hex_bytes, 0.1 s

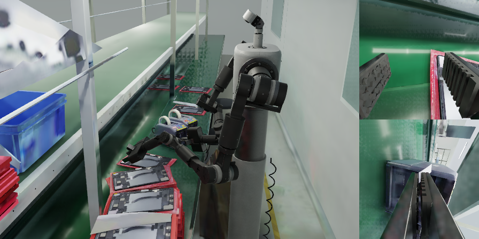R 20 839 1952, -77 25 59, -26 -96 7, 3. L -278 835 1706, -72 57 39, 28 -28 92, 50. Camera 930, 0 34 94, 100 0 0

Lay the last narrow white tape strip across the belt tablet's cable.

83B80D82080A8417C7FFF800800800800800800671
